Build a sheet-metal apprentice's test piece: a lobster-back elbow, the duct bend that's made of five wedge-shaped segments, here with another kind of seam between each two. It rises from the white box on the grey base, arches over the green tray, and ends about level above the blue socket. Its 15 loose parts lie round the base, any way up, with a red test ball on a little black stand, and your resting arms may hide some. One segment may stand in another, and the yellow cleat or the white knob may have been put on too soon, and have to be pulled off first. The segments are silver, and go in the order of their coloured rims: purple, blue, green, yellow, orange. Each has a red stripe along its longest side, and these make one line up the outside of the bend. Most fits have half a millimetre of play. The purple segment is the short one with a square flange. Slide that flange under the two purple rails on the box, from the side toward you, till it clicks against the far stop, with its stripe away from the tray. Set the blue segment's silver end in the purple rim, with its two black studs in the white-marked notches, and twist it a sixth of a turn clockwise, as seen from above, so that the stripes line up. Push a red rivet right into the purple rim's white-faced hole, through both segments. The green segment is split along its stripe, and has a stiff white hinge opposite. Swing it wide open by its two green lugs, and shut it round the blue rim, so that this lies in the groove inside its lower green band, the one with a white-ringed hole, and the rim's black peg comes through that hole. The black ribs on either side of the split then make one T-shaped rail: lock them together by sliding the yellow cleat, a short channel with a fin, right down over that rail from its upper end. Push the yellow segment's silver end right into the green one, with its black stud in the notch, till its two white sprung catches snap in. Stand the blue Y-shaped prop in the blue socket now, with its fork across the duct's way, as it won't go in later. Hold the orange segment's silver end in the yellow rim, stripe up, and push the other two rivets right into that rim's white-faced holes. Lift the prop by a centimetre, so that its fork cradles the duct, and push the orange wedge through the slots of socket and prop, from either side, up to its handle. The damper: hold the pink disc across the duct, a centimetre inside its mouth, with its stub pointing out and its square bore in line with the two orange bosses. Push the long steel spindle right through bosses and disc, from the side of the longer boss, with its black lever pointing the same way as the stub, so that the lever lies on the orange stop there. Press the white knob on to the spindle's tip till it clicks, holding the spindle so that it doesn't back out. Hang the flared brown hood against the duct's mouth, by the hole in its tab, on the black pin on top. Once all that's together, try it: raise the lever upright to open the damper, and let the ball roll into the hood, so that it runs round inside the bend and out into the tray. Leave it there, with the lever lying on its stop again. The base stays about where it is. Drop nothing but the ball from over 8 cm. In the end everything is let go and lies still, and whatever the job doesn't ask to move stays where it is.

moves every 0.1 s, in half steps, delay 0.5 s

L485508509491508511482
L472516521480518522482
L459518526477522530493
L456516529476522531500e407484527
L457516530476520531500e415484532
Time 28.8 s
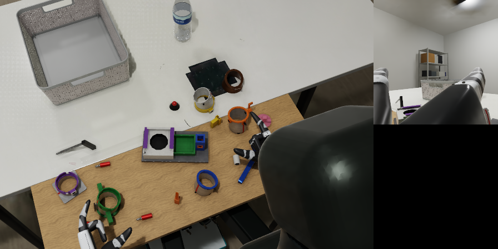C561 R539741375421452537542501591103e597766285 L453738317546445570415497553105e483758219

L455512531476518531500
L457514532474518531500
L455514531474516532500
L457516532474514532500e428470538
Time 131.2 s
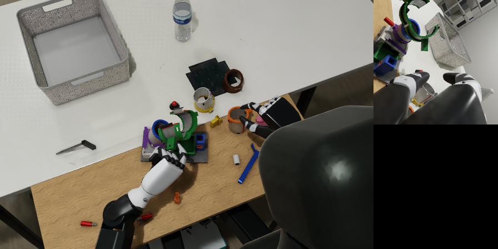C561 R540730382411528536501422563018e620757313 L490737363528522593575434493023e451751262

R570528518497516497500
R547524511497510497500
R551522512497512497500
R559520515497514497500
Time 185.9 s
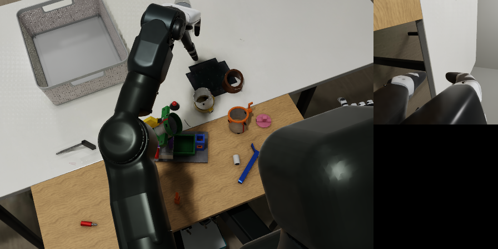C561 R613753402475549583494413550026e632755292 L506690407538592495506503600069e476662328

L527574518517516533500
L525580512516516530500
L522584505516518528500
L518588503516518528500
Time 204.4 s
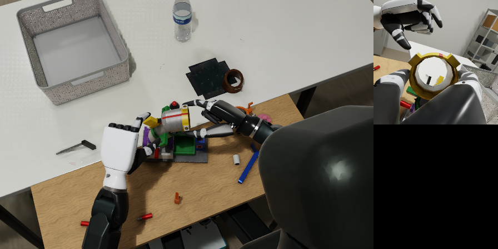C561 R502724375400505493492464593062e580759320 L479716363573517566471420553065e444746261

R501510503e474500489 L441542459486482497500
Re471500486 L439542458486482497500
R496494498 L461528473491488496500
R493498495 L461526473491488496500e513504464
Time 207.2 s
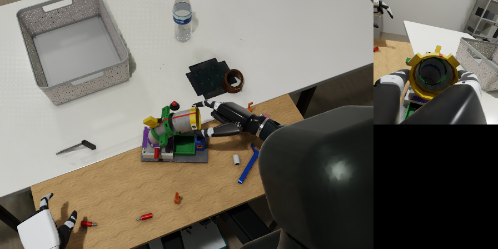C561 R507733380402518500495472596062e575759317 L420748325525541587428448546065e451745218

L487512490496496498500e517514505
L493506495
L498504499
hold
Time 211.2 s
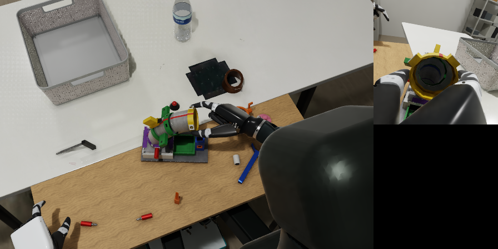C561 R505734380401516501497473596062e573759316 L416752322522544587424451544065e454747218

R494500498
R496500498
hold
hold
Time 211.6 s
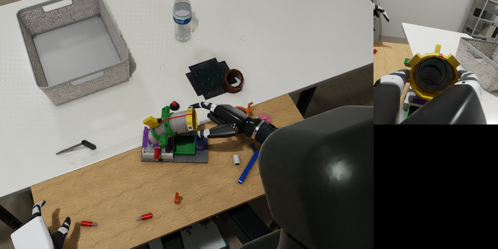C561 R504735380401516502497474597062e573759315 L416752322522544587424451544065e454747218

hold
hold
hold
hold
R496502500
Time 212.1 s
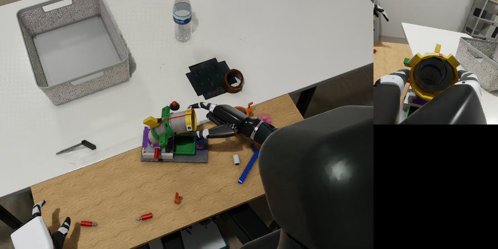C561 R504735380401516502497474597062e572759315 L416752322522544587424451544065e454747218

R494504500503498499490
R492506499
R490510498
R490510498
R488512497
R491508496
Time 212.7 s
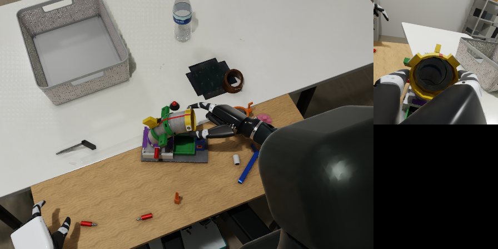C561 R504735380401516502497473596062e572759315 L416752322522544587424451544065e454747218

R497504497
R497504497
R496504498
R496502498
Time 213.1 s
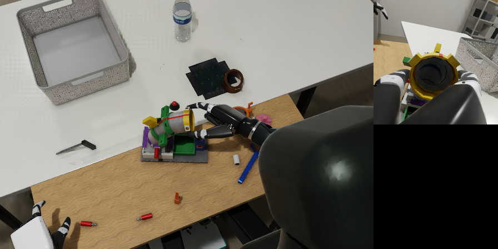C561 R502736380401516501497472596062e572759315 L416752322522544587424451544065e454747218

R496502498
R497504497
R497504497
R496504498
R496502498
R496502498
R499504497
R499504497
hold
hold
hold
hold
hold
R500500500
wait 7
R504498502
R509492504
R510492502
R513492501
R508494501
R506494500
R506496502
R506496502
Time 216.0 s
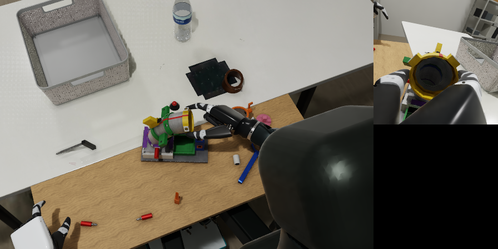C561 R502736380401516501497473596062e572759315 L416752322522544587424451544066e454747218

R504496502
R504494502
R504496502
R504496502
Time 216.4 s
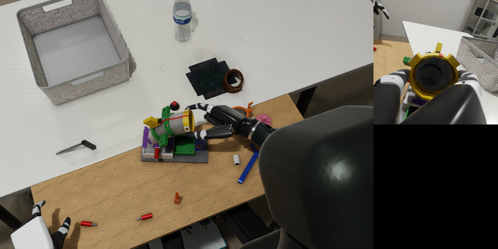C561 R503736380401517501496473596062e572759315 L416752322522544587424451544066e454747218

R504496502
R502496501
R502496501
R500500500
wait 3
R496504500
R492508499
R490508498
R494506500
R494502500
R496502498
R496502498
R496504498
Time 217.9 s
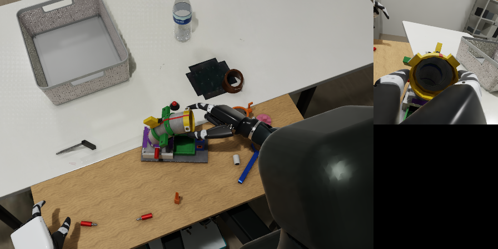C561 R503736380401517501496473596062e572759315 L416752322522544587424451544066e454747218

R496504500
R496502498
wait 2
R498500499500500500518
R498500499500500500518
R498500499498498499516
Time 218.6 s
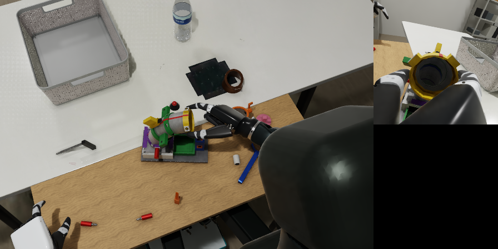C561 R502736380401516501496473596062e572759315 L416752322522544587424451544066e454747218

R500500500498500499505
hold
hold
hold
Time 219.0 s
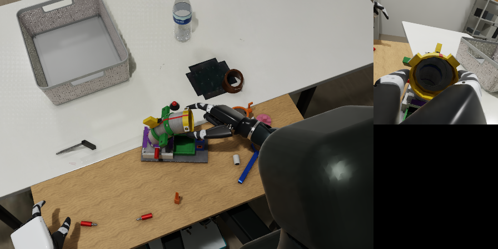C561 R502736380401516501496472596064e572759315 L416752322522544587424451544066e454747218

hold
hold
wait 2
R519486495
R540470493
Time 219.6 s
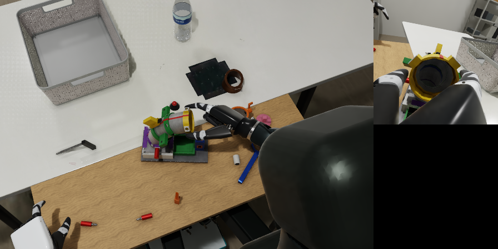C561 R502736380401516501496473596067e572759315 L416752322522544587424451544066e454747218

R532474496
R516488502
hold
hold
R517500496506492496460
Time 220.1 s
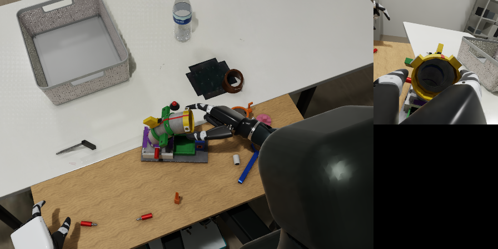C561 R504734379401517500496474597067e572759315 L416752322522544587424451544066e454747218

R533502492513484490460
R546514497522480483476
R548524500525478480500
R548534500524478478500
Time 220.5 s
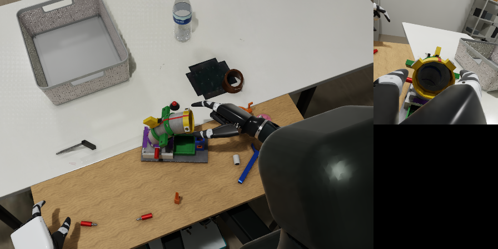C561 R506733379401517502497473596067e575759317 L416752322522544587424451544066e454747218

R548536498523478475500e602480546
R549536496521476474500e607472550
R557540504523476470500
R560538507521478470500
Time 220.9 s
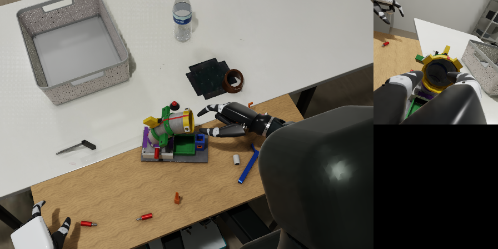C561 R512734377403524490482463591031e583758321 L416752322522544587424451544066e454747218

R552536500518476471500e585454546
R549530496518476471500e586446548
R557532504520478467500
R558530506517480468500
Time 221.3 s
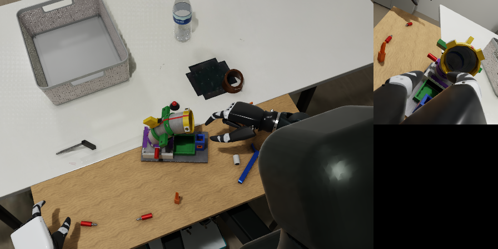C561 R520741375411540479461455580031e599755328 L416752322522544587424451544066e454747218

R552530500515478469500e559440541
R550532495511478468500e558434543
R558530502513480464500
R559528505513482464500
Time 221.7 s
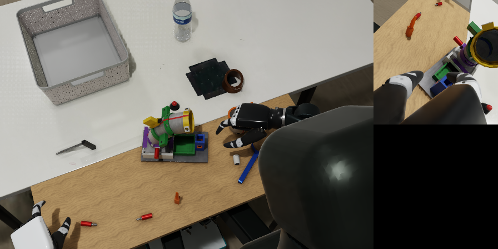C561 R528748372425559470439457567031e612747336 L416752322522544587424451544066e454747218

R553530498510482465500e531440536
R547532496506484466500e529438536
R549524503504488469500
R537512509505492478500
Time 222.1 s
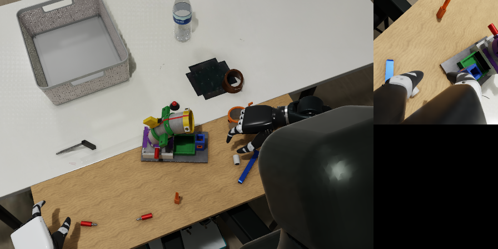C561 R537755370445576465422468553031e621738343 L416752322522544587424451544066e454747218

R523516501502494484500e514462519
R514518497501496487500e512462518
R514512503501498492500
R510506508502500494500
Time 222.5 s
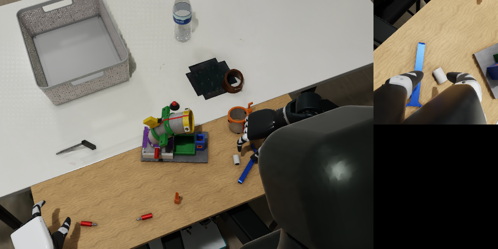C561 R544762368466586462411484543031e625730348 L416752322522544587424451544066e454747218

R508512501e508472512
R508512497500498496500e509466515
R513508505501498492500
R508504507
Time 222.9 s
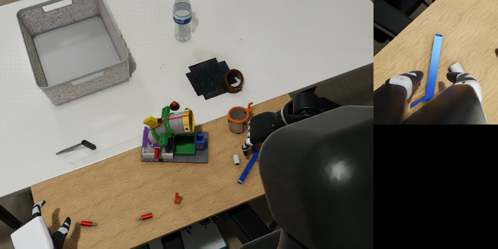C561 R549766367478590462408494540031e627724351 L416752322522544587424451544066e454747218

R504504502
R503504499e503478510
Re503478510
R503496508
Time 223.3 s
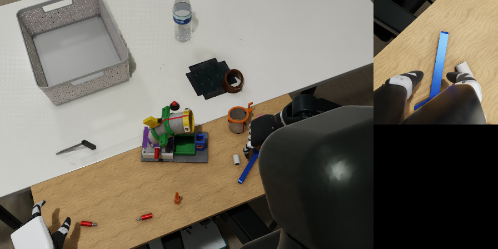C561 R551769367482590461408498538031e628720352 L416752322522544587424451544066e454747218

R499492508
R498496504
hold
hold
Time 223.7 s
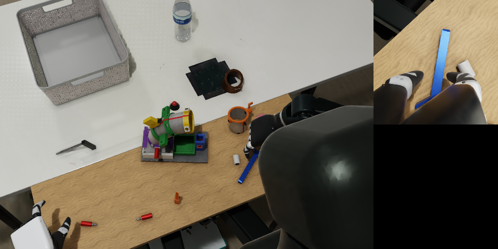C561 R551771366483590460407499538031e628719353 L416752322522544587424451544066e454747218

hold
hold
hold
hold
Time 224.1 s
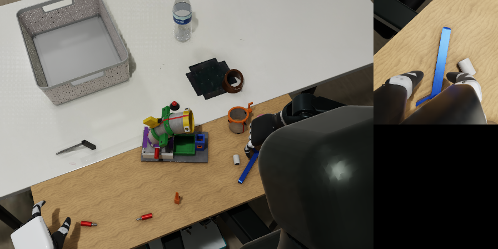C561 R551770367483591461407499538031e628717354 L416752322522544587424451544066e454747218

R499506497
R497512497
R497512497
R497514497e498492506
R496516498e497490507
R500516500
R495510507
R497516503
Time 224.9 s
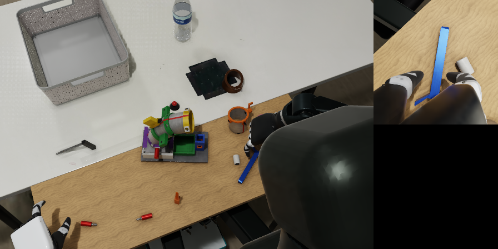C561 R551770367482590461408498539031e628717354 L416752322522544587424451544066e454747218

R498518499
R497520497
R497520497
R500522494e496494505
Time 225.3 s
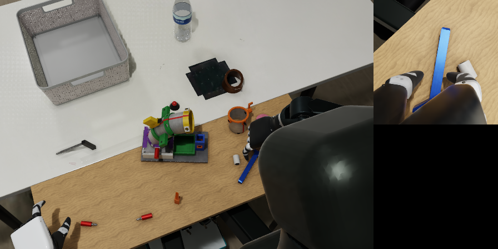C561 R551773367482590461408499538031e627717355 L416752322522544587424451544066e454747218

R500520494e498492506
R503516499
R501516503
R500500500
